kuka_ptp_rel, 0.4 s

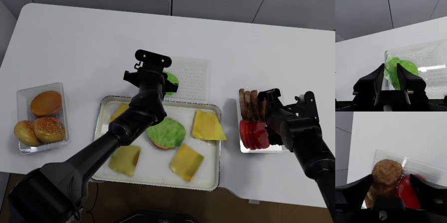R joints 9 101 -64 -8 29 82, 421 -257 66, 49 -3 -87, -81 -37 -45, 98. L joints -34 116 -90 47 39 -57, 498 87 98, 73 10 -68, -6 -98 -21, 31. Camera 156 11 759, 33 3 -95, 11 -99 1

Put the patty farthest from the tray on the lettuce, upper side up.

R: PTP_REL {A1 0.04, A2 -0.23, A3 0.16, A4 -0.04, A5 0.03, A6 0.07}
R: GRIP(99.0)
L: PTP_REL {A1 -2.64, A2 -6.83, A3 1.61, A4 -4.11, A5 4.83, A6 4.50}
L: GRIP(39.4)
